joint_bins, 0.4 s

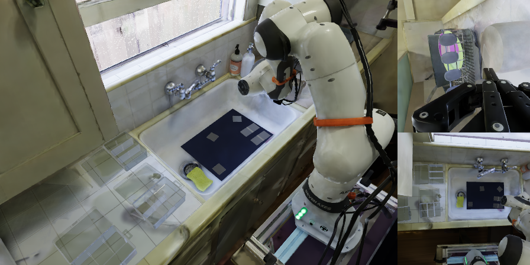R joints -1 40 -30 -118 -96 131 70, 449 -478 130, -6 -96 -29, 6 28 -96, 1. Camera -49 565 868, 51 -46 -73, -67 -74 0

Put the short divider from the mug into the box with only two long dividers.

138 108 133 110 137 128 123 0
